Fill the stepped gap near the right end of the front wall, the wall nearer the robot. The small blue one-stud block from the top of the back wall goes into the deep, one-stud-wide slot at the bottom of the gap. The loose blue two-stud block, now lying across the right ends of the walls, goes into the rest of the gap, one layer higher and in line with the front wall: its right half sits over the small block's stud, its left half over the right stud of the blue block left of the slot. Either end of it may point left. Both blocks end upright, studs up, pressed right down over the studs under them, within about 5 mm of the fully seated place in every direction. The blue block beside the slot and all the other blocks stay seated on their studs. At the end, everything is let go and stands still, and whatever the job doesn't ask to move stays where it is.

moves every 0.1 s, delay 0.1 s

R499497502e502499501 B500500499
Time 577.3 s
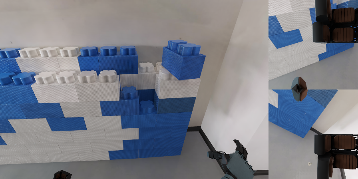C530 R611660356477571566403490477145e603628258 L409680329467548581594508534147e392634248 E500530

R500487511502497499500e506498505
R497475520504494497500e513496508
R495464526505492496500e518493513
R492454530507489494500e525489515
R488446529507486492500e529486517
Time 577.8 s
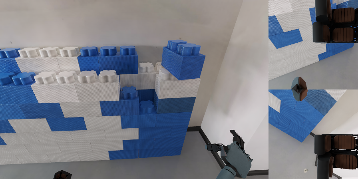C530 R609651362473569567405494468145e607627261 L409680329467548581594508534147e392634248 E500530

R483440526507484490500e533482517
R480436522507483488500e536478518
R478438514506483486500e537474516
R475441506506482484500e539470514
R475447497504483483500e539467510
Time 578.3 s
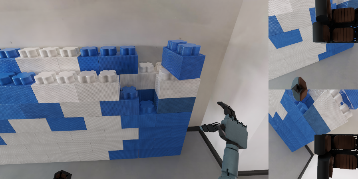C530 R596618374466569564424521438145e628615269 L409680329467548581594508533147e392634248 E500530

R478453488503484482500e539465506
R480461480502485481500e538463501
R485469474501486481500e536462495
R489474470500488482500e533462491
R494479467499491482500e530464487
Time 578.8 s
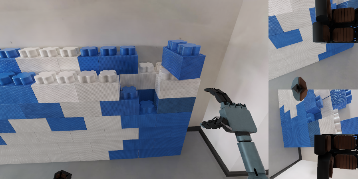C530 R583598364474578556458543420144e647597270 L409680329467548581594508533147e392634248 E500530

R496482467499492484500e526467484
R500484466499493486500e524469480
R501485467499494488500e520472478
R502485470499496491500e516477478
R502485473500497492500e513481479
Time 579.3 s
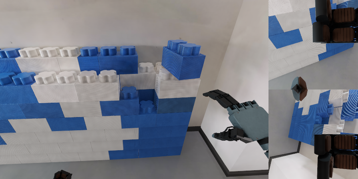C530 R580592346488585551481548414144e659581262 L409680329467548581594508533147e392634248 E500530

R502486477500498494500e510485481
R502488482500499496500e507489484
R501491488500499497500e505492489
R500493493e503495494
R500495498e501498498
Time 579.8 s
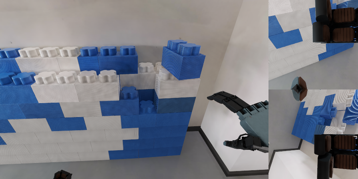C530 R580587334495587548490548413144e664573253 L409680329467548581594508533147e392633248 E500530

R500497501
R500497501
R500497501
R500497501
R500497501
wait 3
Re499487509
Re497480514
Re497478512 L500498499
R501495501e496479514
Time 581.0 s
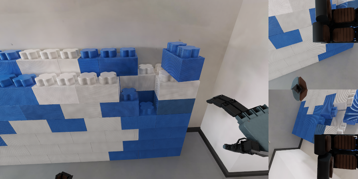C529 R579587330496587548490548413144e662570251 L407681327468548582594507533147e390630246 E500530

R500493501e495481515 L500502500
L500505499
R500504499 L500508499
R501507499 L501511499
R500506499 L501509499
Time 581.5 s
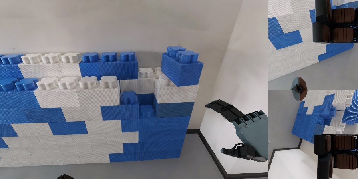C530 R579600335495587549491548413144e661578260 L407694330467548581594507534147e391637250 E500530

R500505500 L500506500
R500503500 L500503500
hold
hold
hold
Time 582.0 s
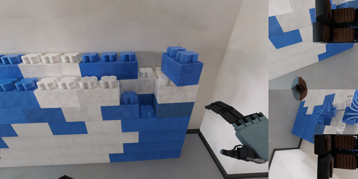C530 R579601334495587549491548413144e661579261 L407695330467548581594507534147e390637250 E500530

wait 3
L499499501e499499501
L495498506499498501500e499499504
L489497512497496502500e497498509
L485495517496494502500e495496514
L480491523496493502500e494495518
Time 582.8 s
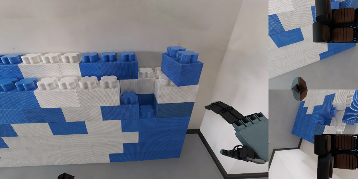C530 R579601334495587549491549413144e661579261 L405695333463550578592510537147e389636253 E500530

L476488527495491502500e493493522
L472484531494489503500e492491524
L469480534494487503500e491489526
L465475537494485502500e491487528
L463470538494483501500e490484530
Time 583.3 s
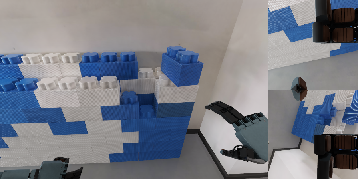C530 R579601334495587549491549413144e661579261 L390688348445557561581520554147e385632265 E500530

L463464539495481500500e489481530
L462459538495480498500e489479530
L462454536495479496500e488476531
L462448535497478495500e488473530
L464444533498477494500e488471528
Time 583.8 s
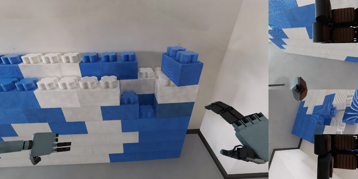C529 R579601334495587549491549413144e661579261 L369667367430566528556526579147e379620282 E500530

L466441529498477492500e488469526
L468438526499477490500e488467524
L469434524501477489500e488465522
L471434521502479488500e488465519
L474433518503479486500e488464517
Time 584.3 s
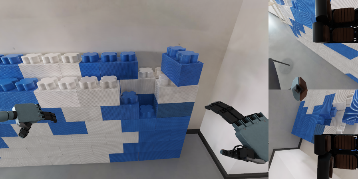C529 R579601334495587549491549413144e661579261 L352635381440579494520522595147e373604295 E500530

L477433514504480485500e489465513
L479434512505482485500e489466511
L480436509505483485500e490466509
L482440506505485485500e491468506
L484444504506487486500e491471504
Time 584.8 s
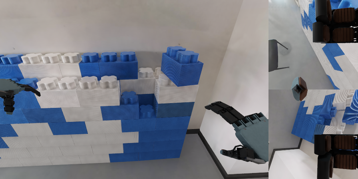C529 R579601334495587549491549413144e661579261 L341604388468593483492515598147e368587301 E500530

L486449502506489487500e492475502
L488455501505490488500e493477501
L489461500505492490500e495481500
L492469499504494492500e496485500
L494479499503496494500e497489500
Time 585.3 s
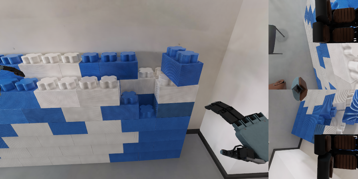C529 R579601334495587549491549413144e661579261 L334578389495599488474510596147e364575302 E500530

L496488500502498497500e498493500
L499495500e499497500
hold
hold
hold
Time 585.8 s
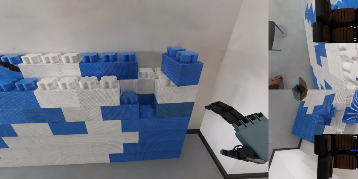C529 R579601334495587549491549413144e661579261 L332573389502600491471509595147e363571302 E500530

hold
L500494500500500500488
L500487500500500500488
L500485500
L500485500
L500485501
L499485501
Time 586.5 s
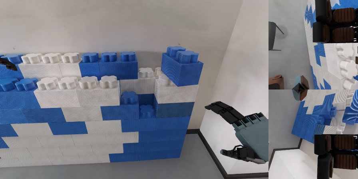C529 R579601334495587549491549413144e661579261 L332566389501600491471509595133e362567302 E500530

L500487500e494490495
L500487500e494490495
L499487500
L500485500
L500485500
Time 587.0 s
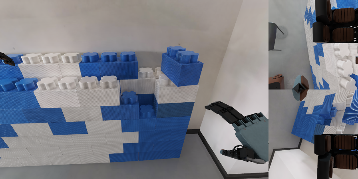C530 R579601334495587549491549413144e661578261 L332559389502600491471509595133e361560300 E500530

L500485500
L500485500
L500486500
L500486501
R500503500 L500485501
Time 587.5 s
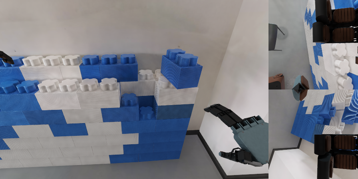C530 R577603331496587550490549414144e657578259 L331555388501600491472509595133e358556299 E500530

R500503499 L500484500
R500504499 L500485500
R499505500 L500485500
R500506500 L500484500
R500505499 L500486500
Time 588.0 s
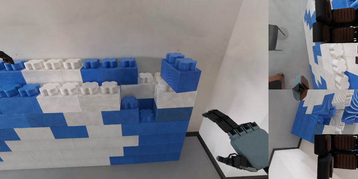C530 R580608332496587550490549413144e658579263 L333553388501600491471509595133e361554298 E500530

R499505499 L500487501
R499506500 L500486501
R500505499 L500484500e496484497
R500504499 L499484500e496484497
R499505500 L499485500
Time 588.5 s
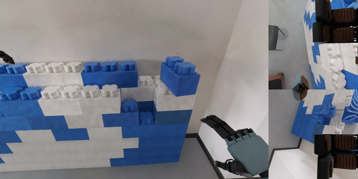C530 R581614332495587550491549413145e657582266 L334553386502600491471509595133e361554296 E500530

R499505500 L500485500
R500505499 L500486500
R500505499 L500486500
R500506500 L500486501
R500505500 L500485501
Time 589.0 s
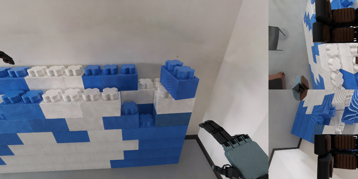C530 R584620333496587550490549413145e657583269 L337551388501600491471509595133e364552298 E500530

R500504499 L500485500
R499505499 L500484500
R500505500 L500485500
R500505500 L500486500
R500506500 L500492500
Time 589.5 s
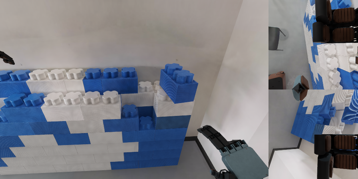C530 R577624334496587550490549413145e647585271 L331548391501600491472509595133e357550300 E500530

R499505499 L500497500
R500506499
R500505500
R500503500
hold
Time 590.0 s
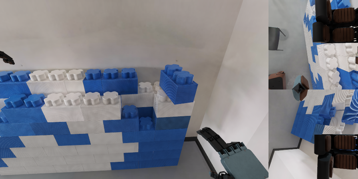C530 R577627334496587550490549413145e646587272 L331549391501600491472509595133e357550300 E500530

hold
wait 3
B504497499
B509495499
B513492498
B515491498
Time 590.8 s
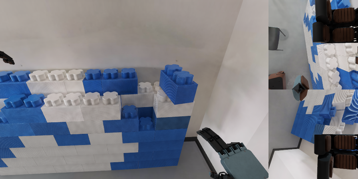C530 R577628334496587550490549413145e646587272 L331549391501600491472509595133e357550301 E500530

B516490498
B516490498
B516490498
B516491498
B516491498
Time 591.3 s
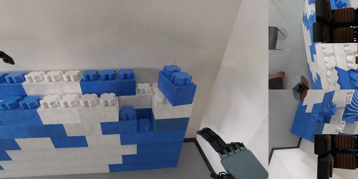C530 R580633333496587550489549414145e648593271 L334555392501600491472509596133e360555301 E500530

B516491498
B516490498
B516490498
B516490498
B516491498
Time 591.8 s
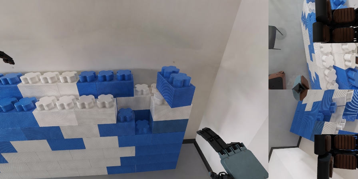C529 R578631331496587550489549414145e646590270 L332552390501600491472509596133e357553299 E500530

B516491498
B516491498
B516490498
B516490498
B516490498
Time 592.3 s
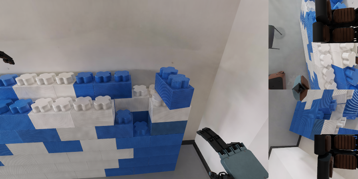C529 R583631335496587550490549413145e652590274 L337552391501600491471509595133e363552300 E500530

B516490498
B516491498
B516491498
B516491498
B517490498
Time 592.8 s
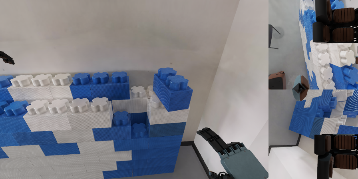C530 R578633336495587550491549413145e647592276 L330554388502600491470509595133e358555298 E500530

B517490498
B517490498
B516490498
B516491498
B516491498
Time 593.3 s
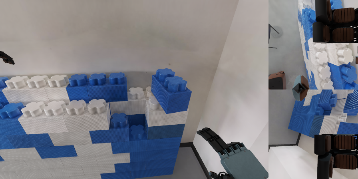C529 R582632334496587550490549414145e650591272 L335553392501600491472509595133e361553301 E500530

B516491498
B516490498
B516490498
B516490498
B516490498
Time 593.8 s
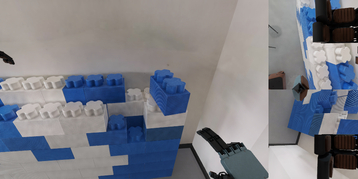C530 R582632334496587550490549413145e651591273 L335553389501600491471509595133e362554299 E500530

B516491498
B516491499
B516491498
B516490498
B516490498
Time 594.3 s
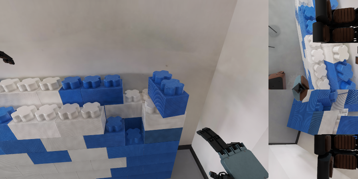C529 R588631335496587550490549413145e656590273 L341552391501600491471509595133e368552300 E500530

B516490498
B516490498
B516491498
B516491498
B516491498
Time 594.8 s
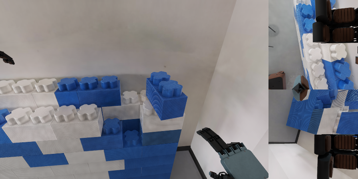C530 R582634332496587550490549413145e651593270 L336555389501600491472509595133e362555299 E500530

B516490498
B516490498
B517490498
B517490498
B517491498
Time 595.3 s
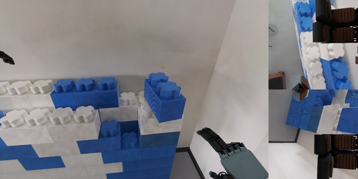C530 R583633334496587550490549413145e652592273 L336554390501600491471509595133e363555299 E500530

B516491498
B516491498
B516490498
B516490498
B516490498
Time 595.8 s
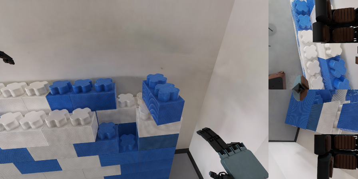C529 R584630335496587550490549413145e653589275 L337551391501600491471509595133e364552300 E500530

B516490498
B516491498
B516491498
B516491498
B516490498
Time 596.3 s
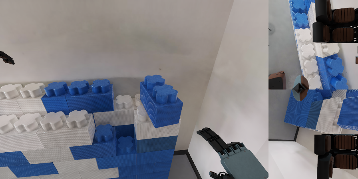C530 R581633333496587550489549414145e649593271 L335555391501600491472509595133e361555300 E500530

B516490498
B516490498
B516490498
B516491498
B516491498
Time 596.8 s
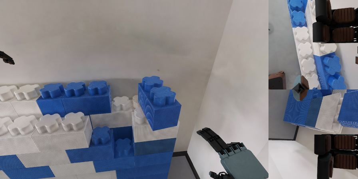C529 R577630337496587550490549413145e646589276 L331551393501600491471509595133e357552302 E500530

B516491498
B516490498
B516490498
B516490498
B517491498
